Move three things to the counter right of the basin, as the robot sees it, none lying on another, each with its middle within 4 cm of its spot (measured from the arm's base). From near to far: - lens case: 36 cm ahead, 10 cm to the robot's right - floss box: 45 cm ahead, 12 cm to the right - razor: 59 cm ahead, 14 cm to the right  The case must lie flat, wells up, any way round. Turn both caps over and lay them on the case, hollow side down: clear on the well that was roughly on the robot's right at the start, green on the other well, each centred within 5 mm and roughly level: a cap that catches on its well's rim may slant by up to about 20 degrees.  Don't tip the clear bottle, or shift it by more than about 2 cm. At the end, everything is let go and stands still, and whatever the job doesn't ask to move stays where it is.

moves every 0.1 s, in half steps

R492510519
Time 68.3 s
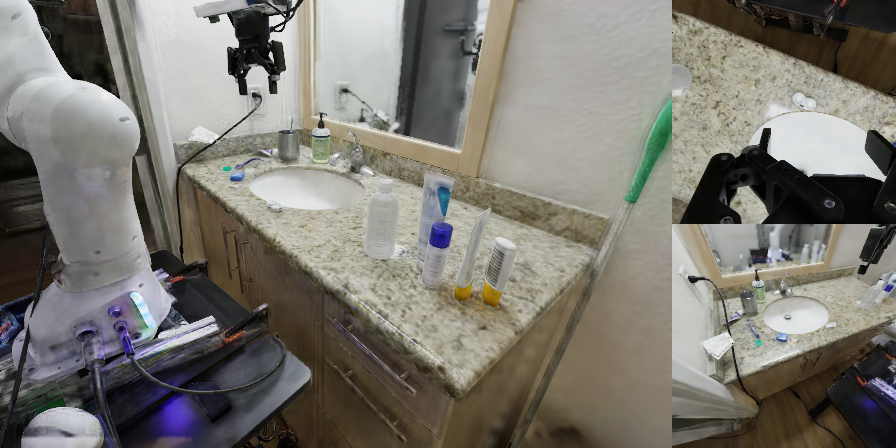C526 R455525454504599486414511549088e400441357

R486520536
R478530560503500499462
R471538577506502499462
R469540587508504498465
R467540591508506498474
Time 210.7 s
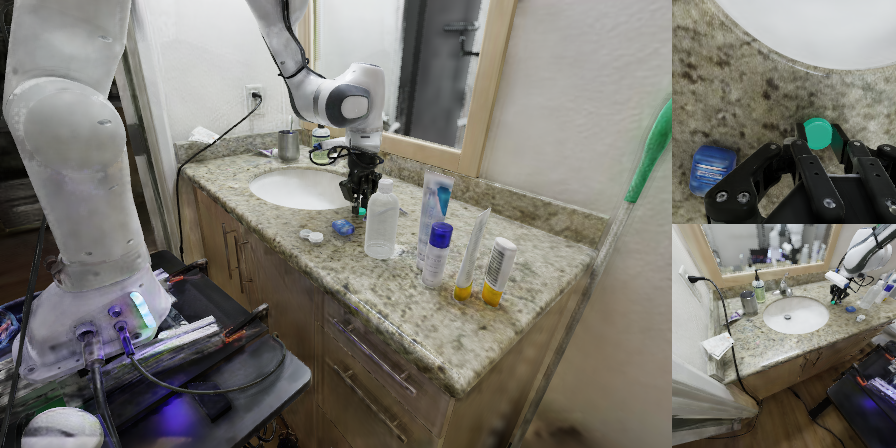C526 R517594454500600500573500569029e444456397

R485438483498498499490
R469428468495496497490
R450440445493494496490
R436454430492492495490
R428472417490490493490
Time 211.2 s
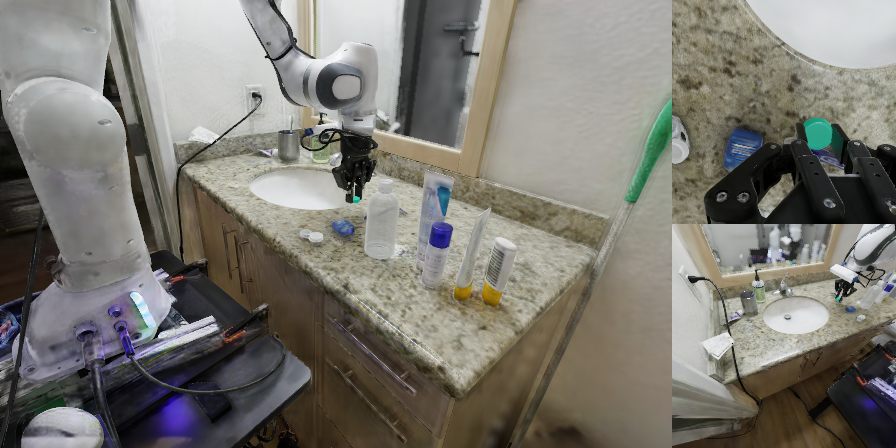C526 R512585450500600500571499570029e437450390

R426482413491490492490
R427490414492492490490
R431492419493492488490
R432494422493494488490
R434492426494494487490
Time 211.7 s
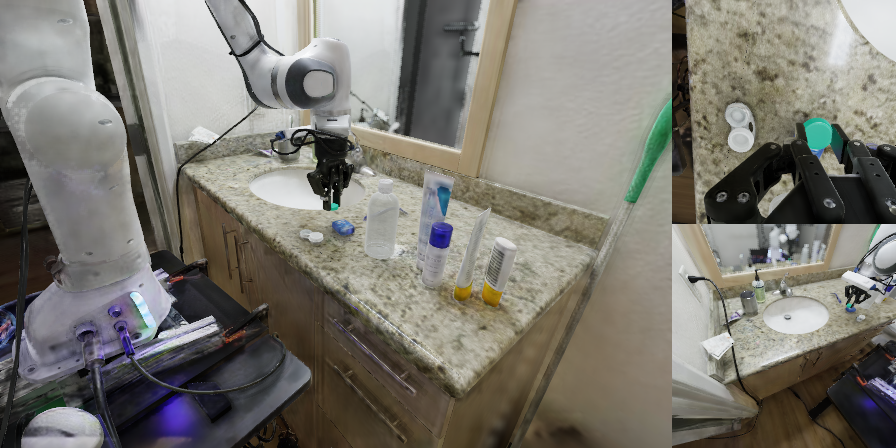C526 R497584434502600495566502575029e426444379

R436494430496496488490
R442496436496496488490
R456496450498498489490
R467498459499498490490
R477502466499500490490
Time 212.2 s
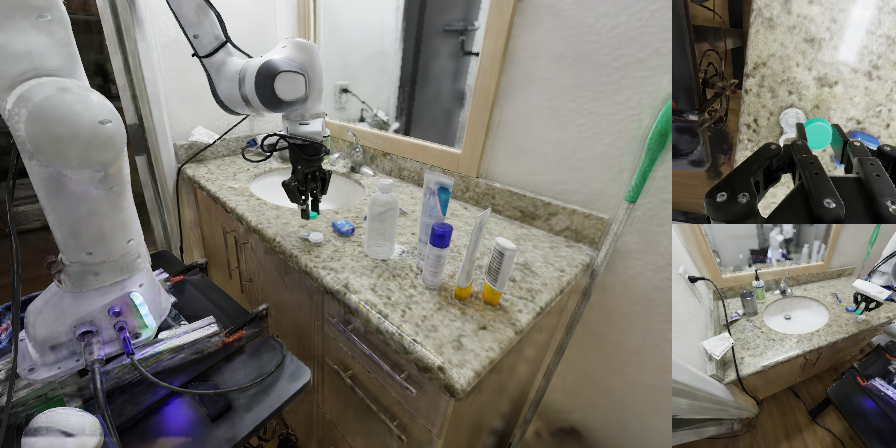C526 R487584424505600492563503578029e418441370

R485504471499500490490
R492504476501500491490
R498506484501502491490
R505508489500502493490
R509510494500502493490
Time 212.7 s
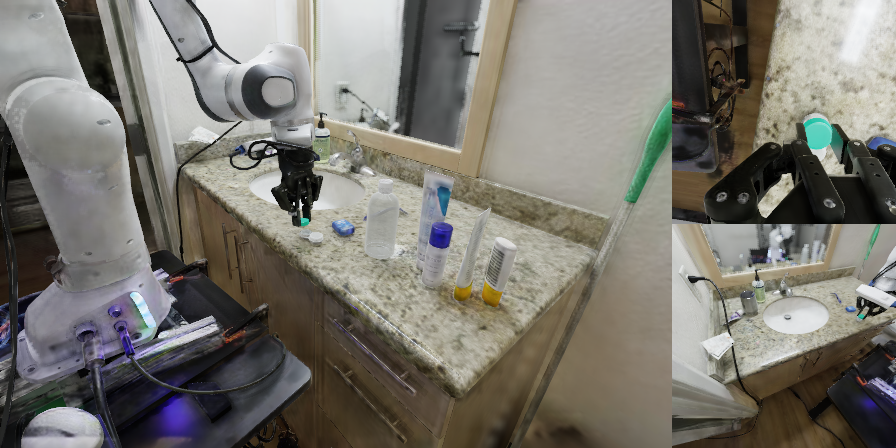C526 R482587420507599492562502578029e415441368

R511510498500502493490
R514512500502504494490
R515516503502504494490
R517512504502504494490
R518510505499502494490
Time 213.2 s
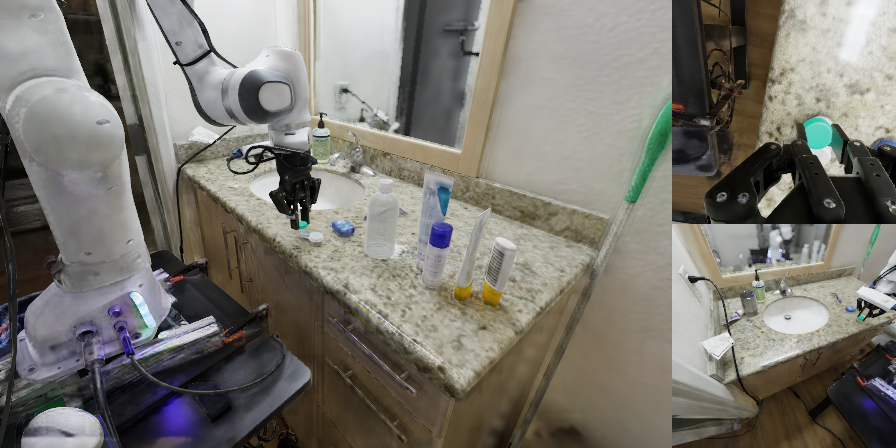C526 R481588419507599493562501578029e415441368

R518508505
R518506505
R520506506499502494490
R520506506499504494490
R520506506499504494490
R520504506
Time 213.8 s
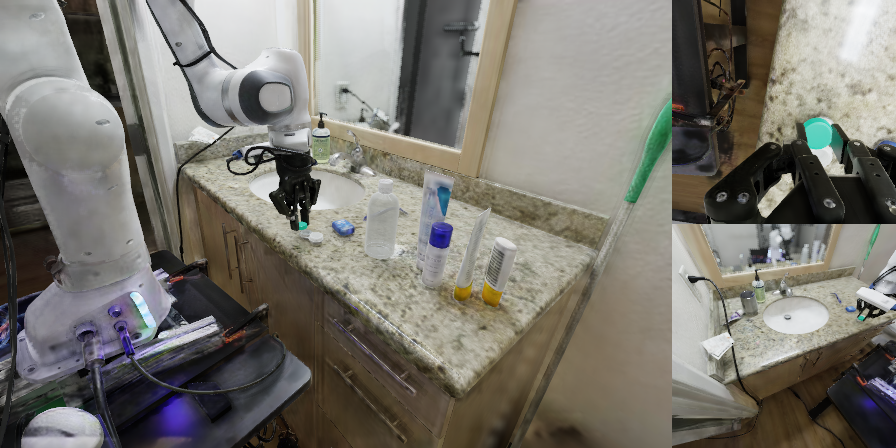C526 R481588419507599493562501578029e415441368

R520504506
R520504506
R520504506
R520504506
R517504507
R516504505
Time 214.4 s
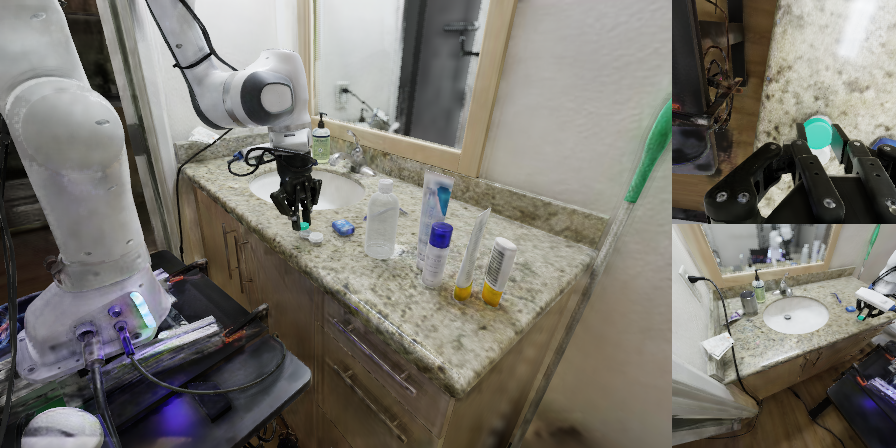C526 R482589419509599492563500578029e416441368

R511502505
R508502503
R504500501
hold
hold
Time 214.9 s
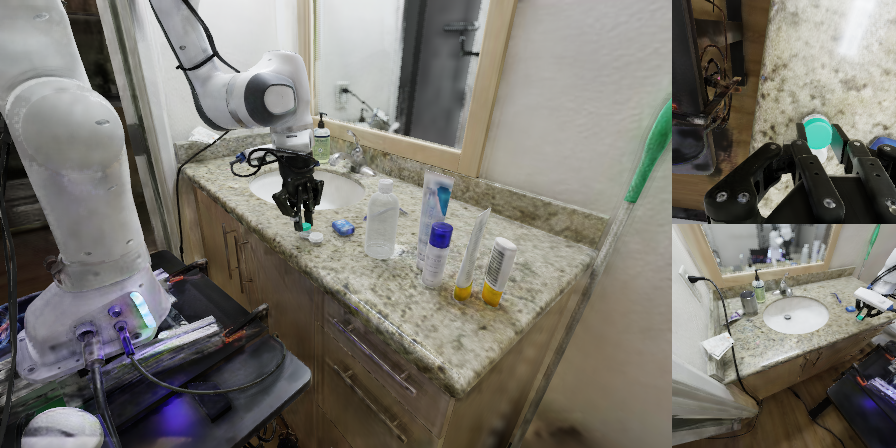C526 R483589419510599492563500577029e417441370

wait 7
R499504502
R499510502
R499512502
R500514500
R501514498
R504514498
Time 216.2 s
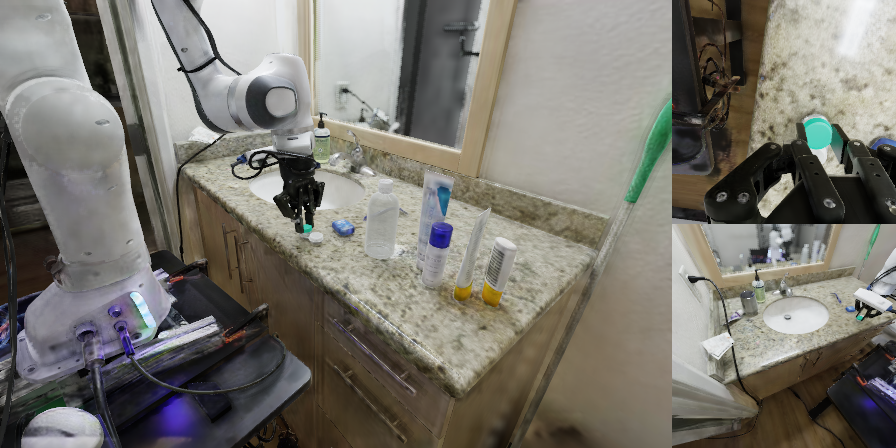C526 R484590419510599492563500578029e419441371

R505512496
R505512496
R504512498
R504508498
R503506499
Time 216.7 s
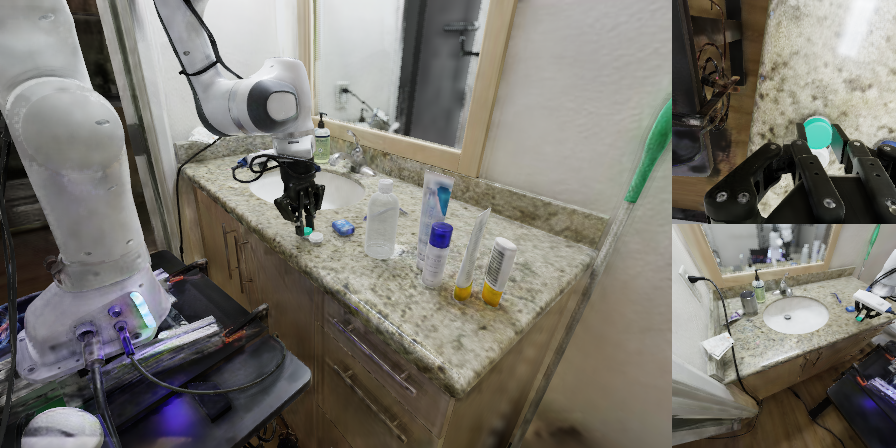C526 R484592419509599492563500578029e420442372

R503504499
R503504499
R503504499
R503504499
R503502499
R503502499
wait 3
R501502498500500500532
R501502498500500500532
R500502500500500500532
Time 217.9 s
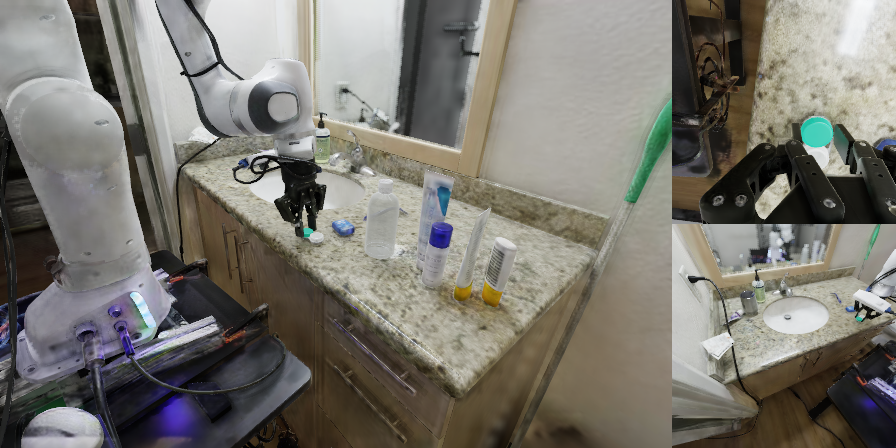C526 R485592419510599492563500577037e420442372

R500502500500500500524
R499500502500500500516
R499500502500500500507
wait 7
R499484502
R499468502
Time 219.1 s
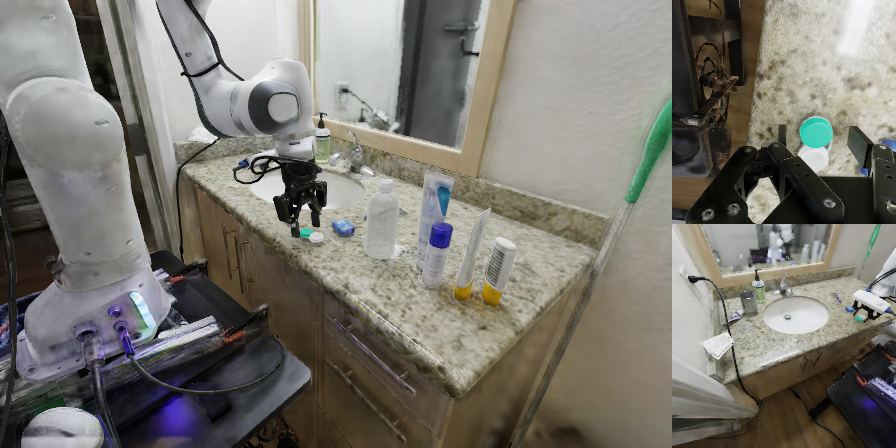C526 R485592419510599492563500577062e420442372

R498446499
R495426497
R492414495
R486408496
R481414497
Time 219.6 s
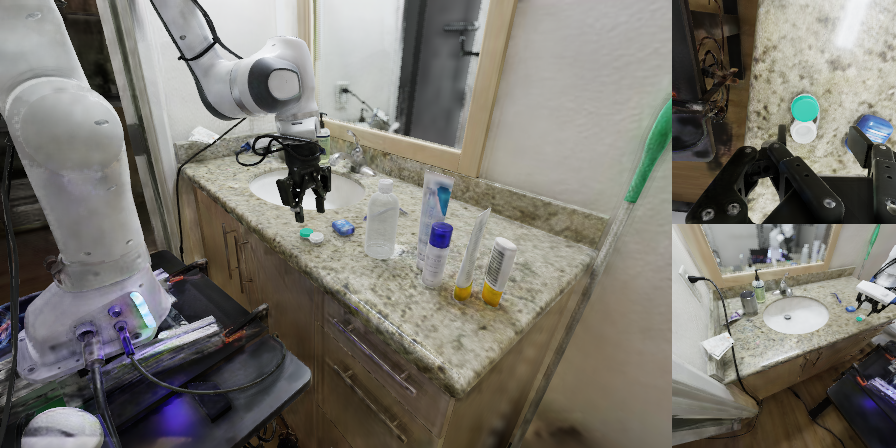C526 R487582419512599491565499576062e414441366

R478424497501496506500
R475446498503496507500
R474468500503496507500
R476482501502496508500
R476492501502496508500
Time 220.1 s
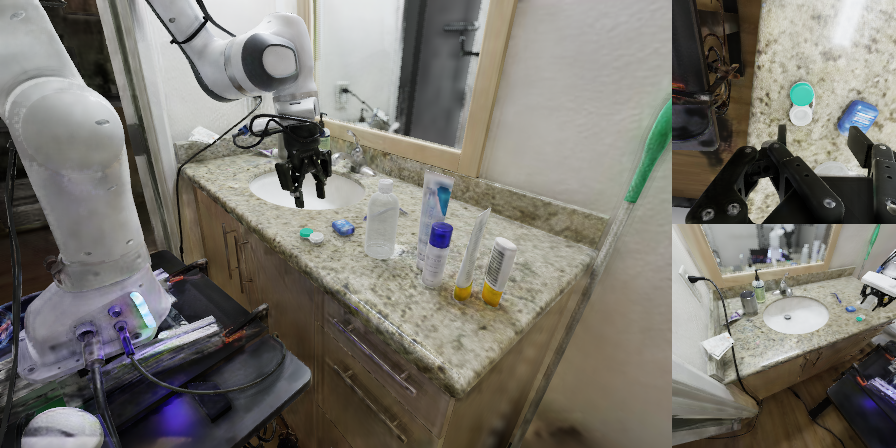C526 R488574419513599491565498576062e407441360

R476494501502496508500
R476494501502496508500
R476494501502496508500
R476494501502496508500
R476494501502496508500
R476494501502496508500
R480494501503496507500
R486494500
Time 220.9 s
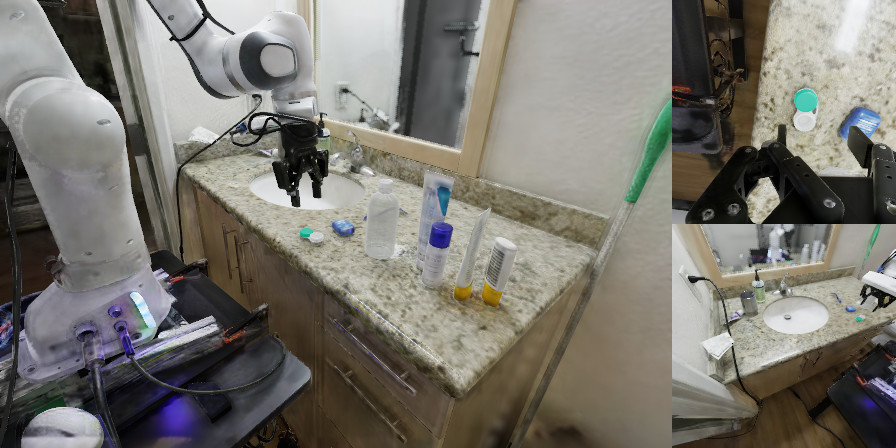C526 R485574419510599492563500577062e407441360

R492496497
R495500497
R496502495
R496502495
R496502495
R496502495
R496502495
R496502495
R496502495
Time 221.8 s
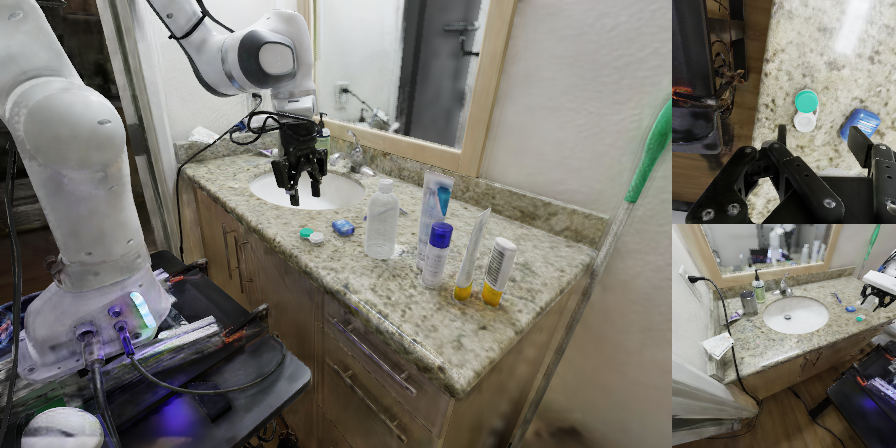C526 R485574419509599492563500578062e406441359

R497502498
hold
hold
hold
hold
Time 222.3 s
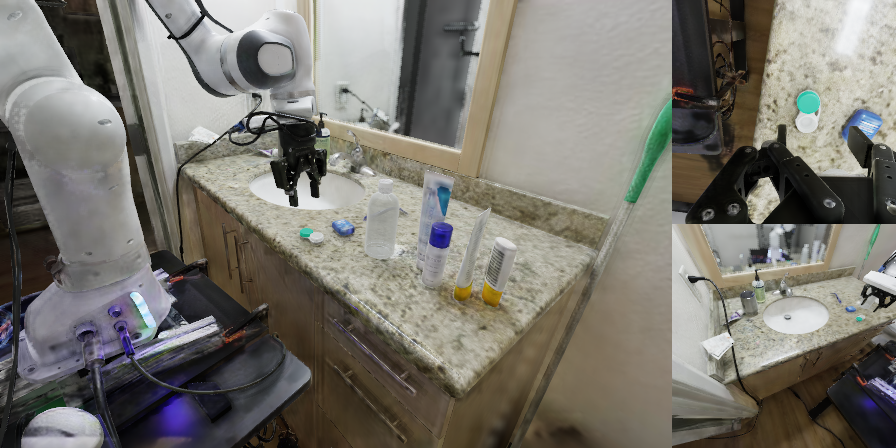C526 R484574419509599492563500578062e406441358

hold
hold
hold
hold
hold
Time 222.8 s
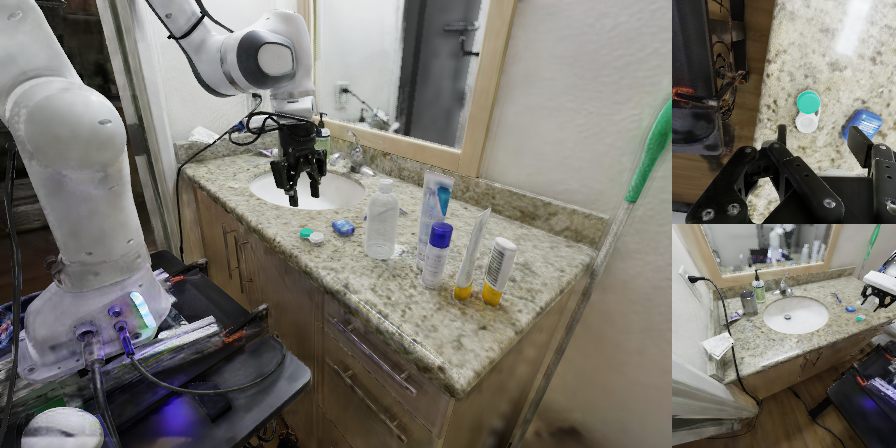C526 R484574419509599492563500578062e406441358

hold
hold
hold
hold
hold
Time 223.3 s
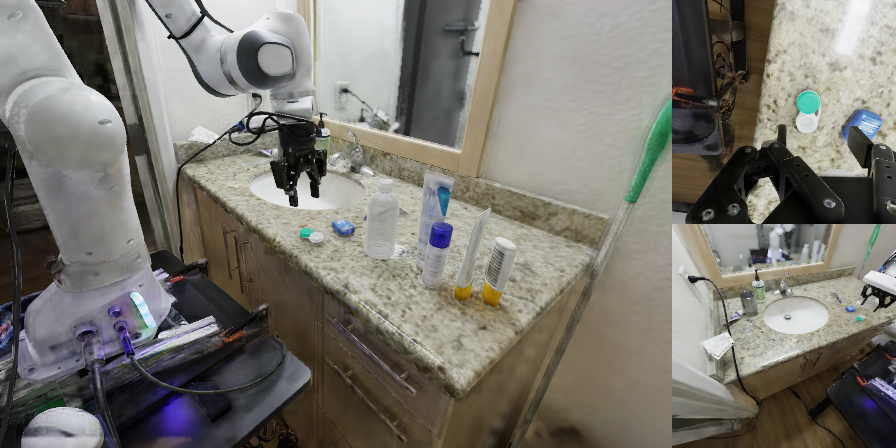C526 R484574419509599492563500578062e406441358

done
